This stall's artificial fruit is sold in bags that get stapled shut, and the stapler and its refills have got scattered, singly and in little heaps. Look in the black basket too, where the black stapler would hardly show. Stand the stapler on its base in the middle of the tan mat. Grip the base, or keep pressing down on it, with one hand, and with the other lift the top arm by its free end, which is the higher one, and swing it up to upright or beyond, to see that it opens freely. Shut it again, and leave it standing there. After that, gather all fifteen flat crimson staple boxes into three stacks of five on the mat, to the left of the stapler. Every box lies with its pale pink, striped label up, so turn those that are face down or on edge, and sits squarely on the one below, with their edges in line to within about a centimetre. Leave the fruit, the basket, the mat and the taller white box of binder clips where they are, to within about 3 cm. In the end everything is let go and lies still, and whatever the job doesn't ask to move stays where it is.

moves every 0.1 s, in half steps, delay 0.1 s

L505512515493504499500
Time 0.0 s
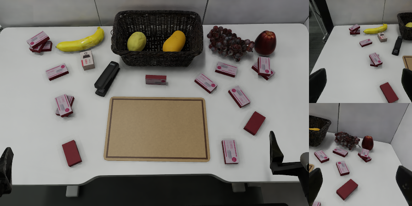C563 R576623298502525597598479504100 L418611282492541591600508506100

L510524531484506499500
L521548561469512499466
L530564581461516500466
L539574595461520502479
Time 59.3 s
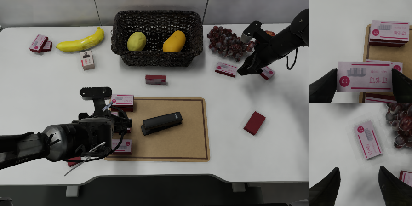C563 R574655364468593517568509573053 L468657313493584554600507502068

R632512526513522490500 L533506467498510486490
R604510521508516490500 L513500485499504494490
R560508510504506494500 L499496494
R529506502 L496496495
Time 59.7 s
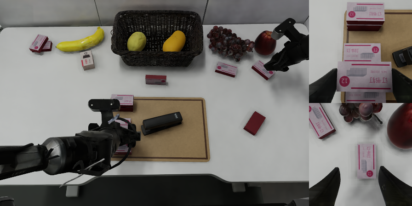C563 R592657368475593527576502565053 L472658309500585553600501498068

R514506496 L496496495
R511504495 L496496495
R511504495 L495498498
R511504495 L495500498
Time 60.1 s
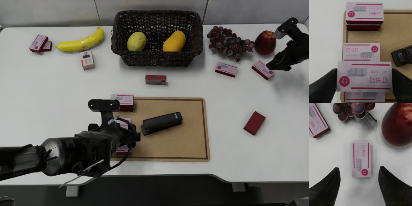C563 R592657368475593527576502565053 L473658309501585553600501497068

R508504494 L496500500
R506502495
R503502497
hold
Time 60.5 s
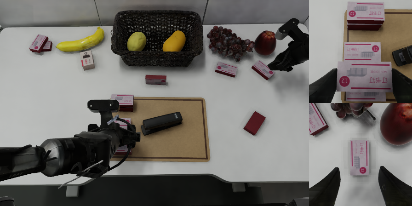C563 R594657368476593527576501565053 L472658309500585553600501498068

hold
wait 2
R492522506 L498504521
R485542511 L498508540501500502490
R480566518 L501526555
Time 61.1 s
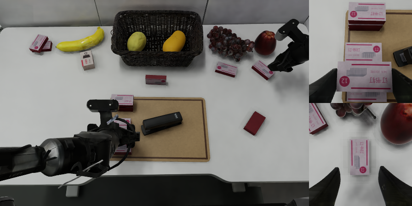C563 R594660368476593526576501565053 L471658311499585553600502500068

R475580522502502499500 L506544561
R474570521 L509548544
R477556517 L510544526
R483530512501502502472 L510526513
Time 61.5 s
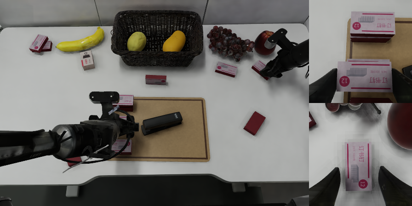C563 R592671371477594526576501565053 L471664318498585553600503499068

R486512508503502501472 L508516507
R489502505503502501485 L504510505
R490500507503502501489 L503510503
R489500505501502502489 L503508503
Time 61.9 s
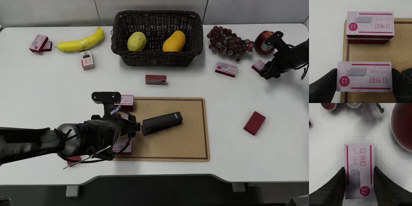C563 R591673371477594526576500565036 L471665318499584554600502498068

R488500503502502504489 L503508503
R490500502 L503506501
R492500501 L503504501
R496480495
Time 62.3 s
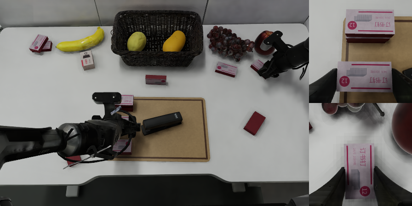C563 R590673372476593527577501564036 L472666318499585553600502498068

R495462489497500499490
R479448448487496499490 L503498501500500500514
R464442406478494499490 L501498502500500500513
R418450397475484503490 L499484503499498503509
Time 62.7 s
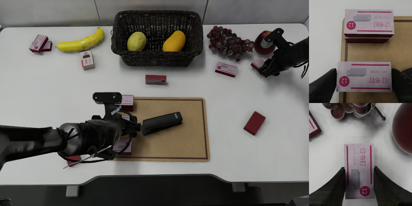C563 R587667367476594524576503565036 L472666319500585553600502498079

R381460407480478505490 L495470502
R352466435490472507490 L468456530494492507500
R341468454497468508490 L442446557492488510500
R337468464502468510490 L409454585486484513473
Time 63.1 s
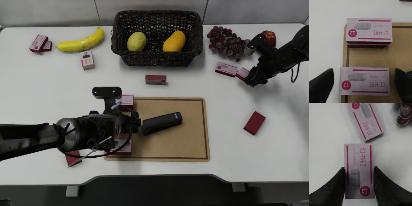C563 R565661355471595513565509575036 L469661324496586551600504501079

R336466469506470513490 L390468596482484515473
R337466466508472512490 L375478596478488514485
R338466464508472514490 L370488592474492514500
R343468455508472512490 L365494581469498510500
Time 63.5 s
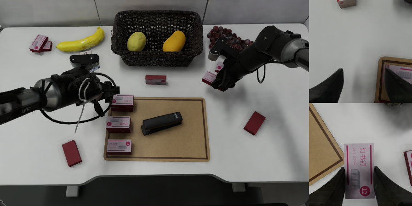C563 R537657348463593509549511586036 L450656341485589543599512509053

R345468449508472512490 L364494573467502504500
R350470436508472512490 L368494571470512496500
R353470428507474510490 L374494570472518491500
R361474416506474508490 L385498581484528483500
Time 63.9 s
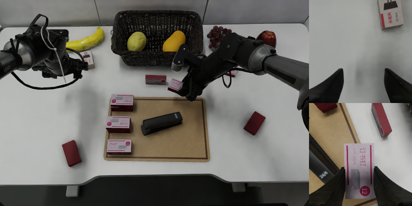C563 R511653338456590505532510594036 L426655355485595528599514505053

R367478406505474506490 L395502592494536476500
R380484394506472504490 L403504606509540476500
R387490387504472500490 L408504616522544477500
R409502383506474493490 L412502617535540484500
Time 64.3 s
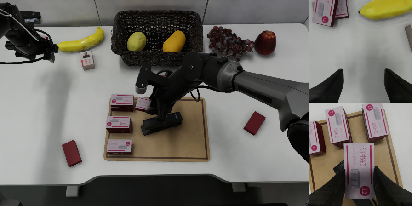C563 R489651320454589499515509598036 L407656373502595531599502487053

R428512385509476487490 L417500612539536489500
R462522412512482483490 L434498592537528494500
R483522438514488483490 L450494573532520499500
R498512472510494489490 L476492544522512499500
